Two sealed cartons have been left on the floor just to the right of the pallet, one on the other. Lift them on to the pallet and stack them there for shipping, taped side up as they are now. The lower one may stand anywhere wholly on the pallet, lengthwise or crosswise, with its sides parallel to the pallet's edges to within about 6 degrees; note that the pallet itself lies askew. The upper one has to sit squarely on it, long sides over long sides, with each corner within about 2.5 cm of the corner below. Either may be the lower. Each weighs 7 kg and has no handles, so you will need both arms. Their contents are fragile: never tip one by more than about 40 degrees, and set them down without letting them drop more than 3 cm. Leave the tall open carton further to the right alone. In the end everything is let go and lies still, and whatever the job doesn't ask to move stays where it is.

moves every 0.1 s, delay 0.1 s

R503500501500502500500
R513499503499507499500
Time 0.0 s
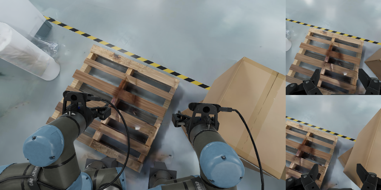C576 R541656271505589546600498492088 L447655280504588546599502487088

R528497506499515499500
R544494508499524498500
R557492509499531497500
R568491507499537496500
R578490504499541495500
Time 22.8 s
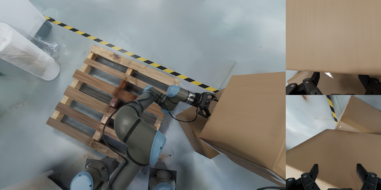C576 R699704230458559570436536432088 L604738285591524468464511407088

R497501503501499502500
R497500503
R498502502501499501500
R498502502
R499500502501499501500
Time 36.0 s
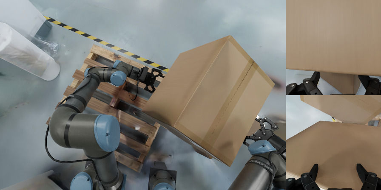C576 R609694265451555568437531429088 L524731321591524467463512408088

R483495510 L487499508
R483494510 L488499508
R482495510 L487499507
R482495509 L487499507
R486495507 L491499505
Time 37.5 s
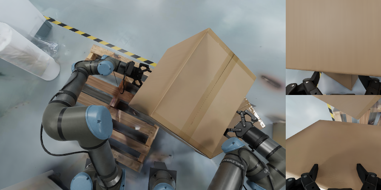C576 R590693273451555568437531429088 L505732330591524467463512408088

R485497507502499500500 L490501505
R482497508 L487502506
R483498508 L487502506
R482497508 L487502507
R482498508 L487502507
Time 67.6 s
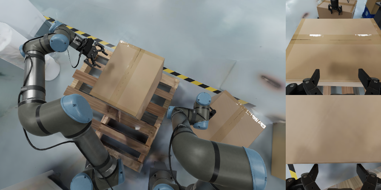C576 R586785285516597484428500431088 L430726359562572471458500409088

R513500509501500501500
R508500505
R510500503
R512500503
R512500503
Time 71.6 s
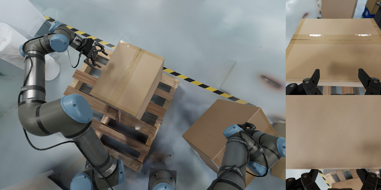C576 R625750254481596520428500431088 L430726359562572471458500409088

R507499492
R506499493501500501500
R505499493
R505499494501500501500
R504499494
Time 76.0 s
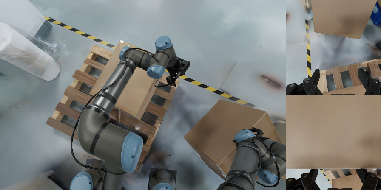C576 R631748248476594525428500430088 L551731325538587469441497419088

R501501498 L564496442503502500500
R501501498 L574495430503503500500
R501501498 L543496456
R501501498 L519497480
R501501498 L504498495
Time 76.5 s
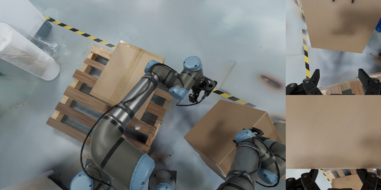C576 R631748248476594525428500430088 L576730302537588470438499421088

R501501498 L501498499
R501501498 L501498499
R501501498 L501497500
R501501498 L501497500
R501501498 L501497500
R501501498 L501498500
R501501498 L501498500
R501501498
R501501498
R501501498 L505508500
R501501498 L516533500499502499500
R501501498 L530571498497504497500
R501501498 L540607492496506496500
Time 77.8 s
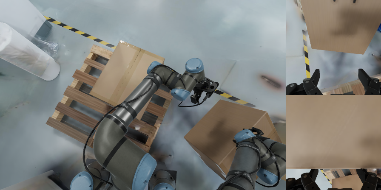C576 R631748248476594525428500430088 L581737302537588470437500422088

R501501498 L544630482495506495500
R501501498 L540643471495506495500
R501501498 L532643462495506496500
R501501498 L521631458495506496500
R501501498 L512606461496505497500
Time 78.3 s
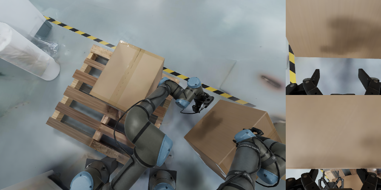C576 R631748248476594525428500430088 L598795292541582460430500429088

R501501498 L504570472497503498500
R501501498 L501533486
R501501498 L499510495
R501501498 L499503498
R501501498 L498503498
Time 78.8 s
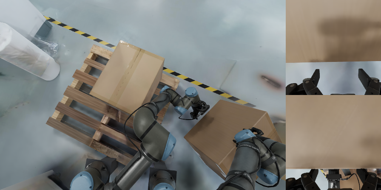C576 R631748248476594525428500430088 L601817283541580456428500431088

R501501498 L499503499
R501501498 L499503499
R501501498 L499502499
R501501498 L499503499
R501501498 L499503499
R501501498 L499502499
R501501498 L498503498
R501501498 L498503498
R501501498 L499503499
R501501498 L499503499
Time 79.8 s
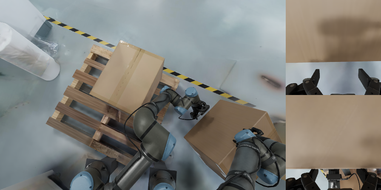C576 R631748248476594525428500430088 L601817283541580456427500431088

R501501498 L501507496496500497500
R501501498 L503512494493500494500
R501501498 L504516492491500492500
R501501498 L503513495494500495500
R501501498 L503512494494500495500
R501501498 L505511493493500494500
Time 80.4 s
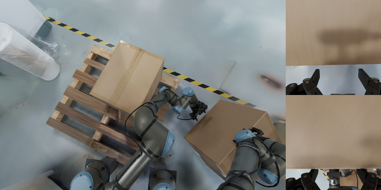C576 R631748248476594525428500430088 L603821280548572449427500431088

R501501498 L506513491492500493500
R501501498 L503509494495500496500
R501501498 L503508494495500496500
R501501498 L503506494494500496500
R501501498 L505507492493500494500
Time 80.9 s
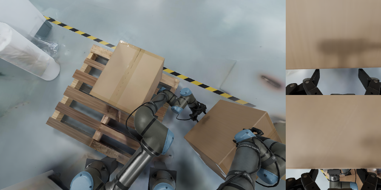C576 R631748248476594525428500430088 L606824277554562443427500431088

R501501498 L503506494495499496500
R501501498 L503505494495499496500
R501501498 L504503495494500496500
R501501498 L504503494493500495500
R501501498 L502503496495500496500
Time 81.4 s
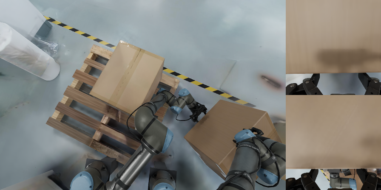C576 R631748248476594525428500430088 L608825274558552438427500431088

R501501498 L504493493495500495500
R501501498 L508482491494500494500
R501501498 L507484492495500495500
L505491496498500497500
L501498500
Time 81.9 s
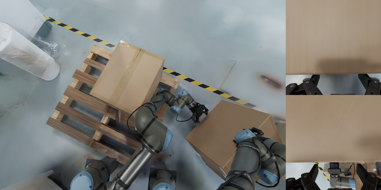C576 R631748248476594525428500430088 L611822272562543435428500431088

hold
hold
R507485492
R514469485
R520456479
R520455480
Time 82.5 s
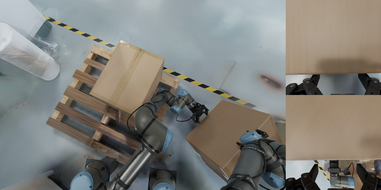C576 R634741244476594525428500430088 L611821271562543434427500431088

R513471487
R505487495
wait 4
R504501499501500501500
R515506496502500503500
R531513490504499505500
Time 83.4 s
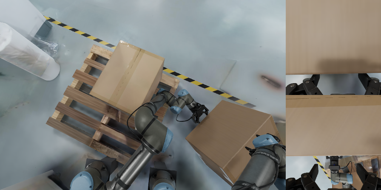C576 R640733240476594525428500430088 L611821271562542434427500431088

R546522483506499507500
R558530474509499508500
R565539463512500509500
R569548452514501509500
R568555442516502508500
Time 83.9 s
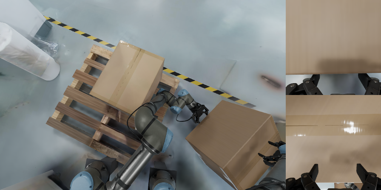C576 R663745229465586537429501430088 L611821271562542434427500431088

R564560434517503506500
R555562428518504504500
R545563427517506503500
R534559430516506502500
R524551439513506500500
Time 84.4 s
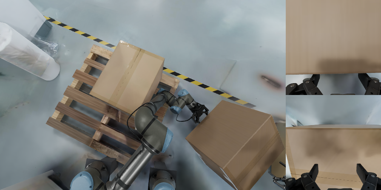C576 R690772199461570560424513436088 L611821271562542434427500431087

R515540452510505499500
R508526470506504500500
R500500500500500500500
R500500500500500500500
R495478524496497500500
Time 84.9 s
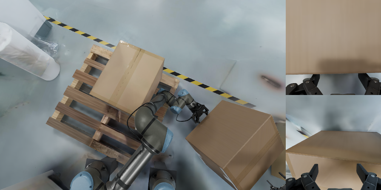C576 R695783187463564568421518441088 L611821271562542434427500431087

R495488513
R499498503
hold
hold
hold
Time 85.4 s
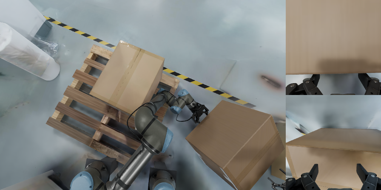C576 R693778191462566565423516439088 L611821272562542434427500431087

hold
R500500500
R500501499501500500500
R500502498502500500500
R501503498
R500504498502501501500
R500504498
R500503498
R500503498501500500500
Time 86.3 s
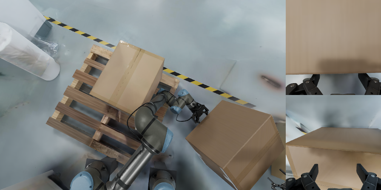C576 R693779191462564567422517440088 L611821272562542434427500431087

R500504498502500501500
R500504498
R500504498
R500504498501500500500
R500504497502500501500
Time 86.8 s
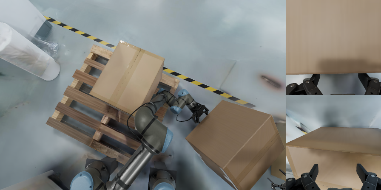C576 R694780190462562568422518440088 L611821272562542434427500431087

R500504497
R500504498
R500504498501500500500
R500504498502500500500
R500504498
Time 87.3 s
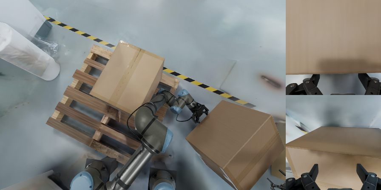C576 R694781190461560570422519440088 L611821272562542434427500431087

R499504498502500501500
R500504498
R500504497
R500504498501501501500
R499504498
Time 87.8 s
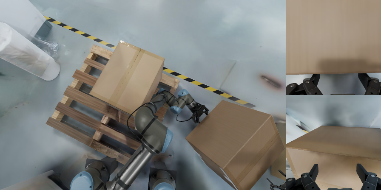C576 R694782189461559571422519441088 L611821272562542434427500431087

R500504498502500501500
R500504498
R500504497
R499503498502501501500
R500504498
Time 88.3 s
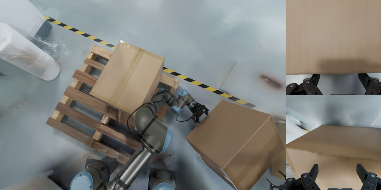C576 R694783188460557572422520441088 L611821272562542434427500431087

R500504498
R500504498501500500500
R499504497
R500504498502500501500
R500504498
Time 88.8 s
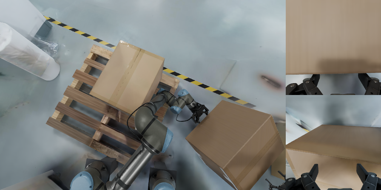C576 R694784188460555573421521442088 L611821272562542434427500431087

R500504498
R499504497501500501500
R500504497
R500504498502500501500
R500504498
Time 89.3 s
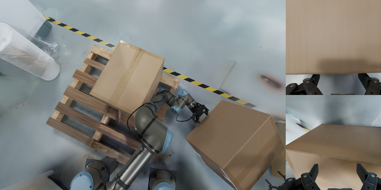C576 R694785187459553574421521442088 L611821272562542434427500431087

R500504498502500501500
R500504497
R500504497502500500500
R499504497
R500504498502501501500
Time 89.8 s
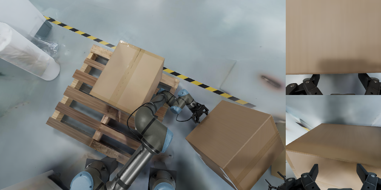C576 R694786186459551575421522442088 L611821272562542434427500431087

R500504498
R499505498
R499504499
R499505500
R499505500501500500500
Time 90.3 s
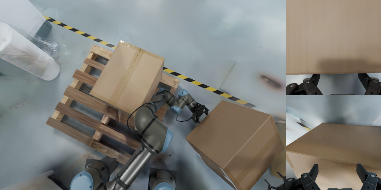C576 R694787186459550576421522443088 L611821272562542434427500431087

R499505500
R499505500
R499504500
R499505500501500501500
R499504500
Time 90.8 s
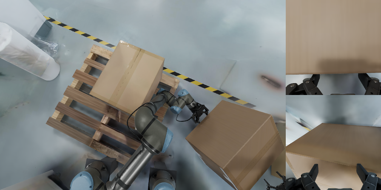C576 R693788186459549577421522443088 L611821272562542434427500431087

R499505500
R499504500
R499505500
R499505500
R499505500
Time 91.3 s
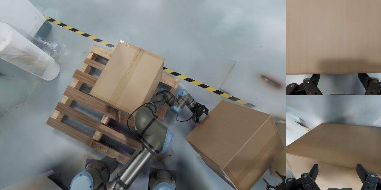C576 R693789187459548577421522443088 L611821272562542434427500431087

R499505500
R499504500501500501500
R499505501
R499505501
R499505500
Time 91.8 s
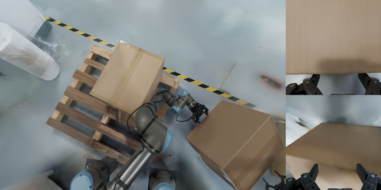C576 R693791187458547577420522443088 L611821272562542434427500431087

R499504500
R498505501
R498505501
R499504501501499501500
R499504500
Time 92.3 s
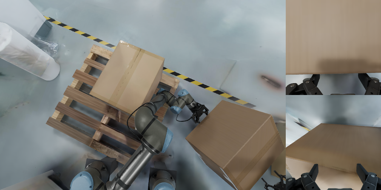C576 R693792187458547577420522444088 L611821272562542434427500431087

R500503500
R499503501
R499503501
R498504501
R498503501
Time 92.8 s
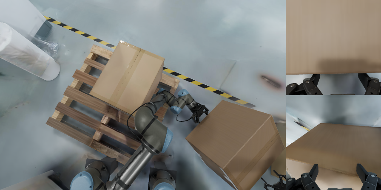C576 R692793187457547577421522443088 L611821272562542434427500431087

R498503501
R499503502500500501500
R499502502
R499503502
R499503501
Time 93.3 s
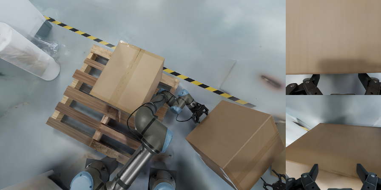C576 R692794188457546577421521443088 L611821272562542434427500431087

R499503501500499501500
R499503501
R499503501
R499503501
R498503501
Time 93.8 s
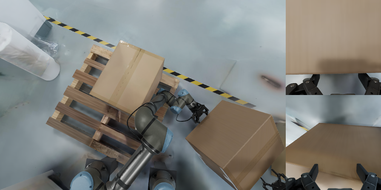C576 R692795188456546577421521442088 L611821272562542434427500431087

R498504501
R498503501501500501500
R499502502
R499503502
R499503501
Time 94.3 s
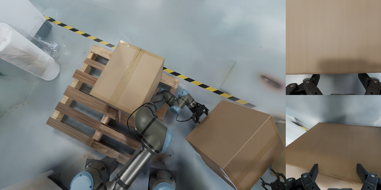C576 R691796189455545577421521442088 L611821272562542434427500431087

R499503501500499501500
R499503501
R498504501
R498503501
R498503501
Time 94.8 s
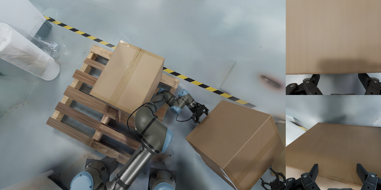C576 R690797189455545577421520442088 L611821272562542434427500431087

R499502501
R499502501
R499503502500499501500
R499502502
R499503501
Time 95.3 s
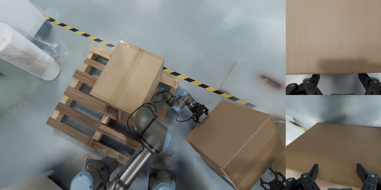C576 R690798190454544577421520441088 L611821272562542434427500431087

R498503501
R499502501
R498502501
R499502501499500501500
R499502502
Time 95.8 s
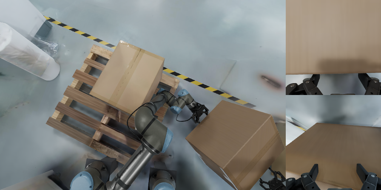C576 R689799190453544577421519441088 L611821272562542434427500431087

R499501502
R499502501
R498501501500499501500
R499501501
R498502502
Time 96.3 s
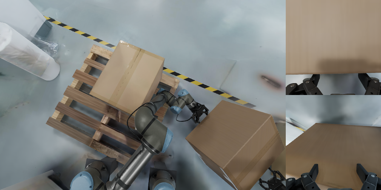C576 R689800191453544576421518441088 L611821272562542434427500431087

R498503502
R498503502
R499501501499499500500
R499501501
R499502501
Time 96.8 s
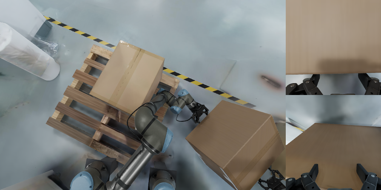C576 R688801191452544575422517440088 L611821272562542434427500431087

R499501502
R499501502
R498501502499500501500
R500501501
R499501501
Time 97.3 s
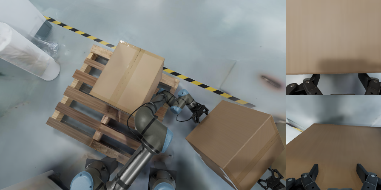C576 R687802192451545575422516439088 L611821272562542434427500431087

R499501501
R499502502500499501500
R499501502
R499501502
R498502501
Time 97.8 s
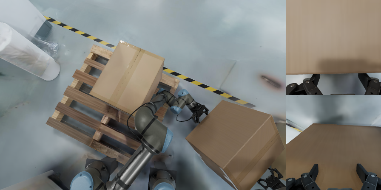C576 R687803193450545574422515439088 L611821272562542434427500431087

R499500501
R499499501499499500500
R499500502
R499499502
R499499502
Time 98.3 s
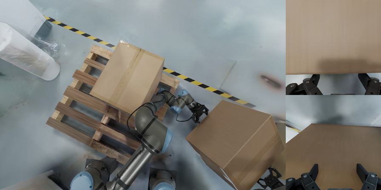C576 R686803193449545574423514438088 L611821272562542434427500431087

R498499502
R499499502
R499499502499500501500
R499499502
R499499502
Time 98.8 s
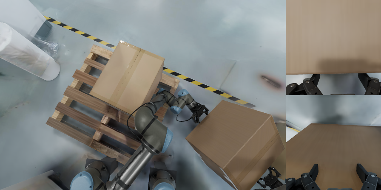C576 R685804194449545573423514438088 L611821272562542434427500431087

R499498502
R500497502
R500497502
R500497501
R499497502
